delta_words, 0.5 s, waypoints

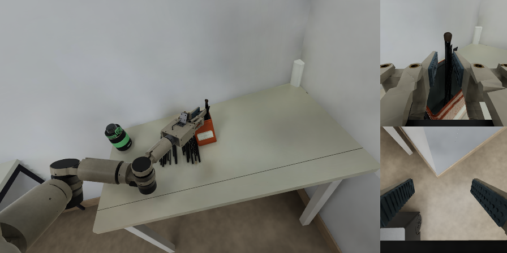R 472 827 -90, 22 91 35, 87 -2 -50, 76. L -77 464 525, 52 22 82, 83 7 -55, 22. Base. Head 32 50. Camera 624, -18 70 69, 97 25 0

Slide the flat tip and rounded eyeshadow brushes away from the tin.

R right 0 L left 9 up 7 near 15 open 5 B500500500 E499500
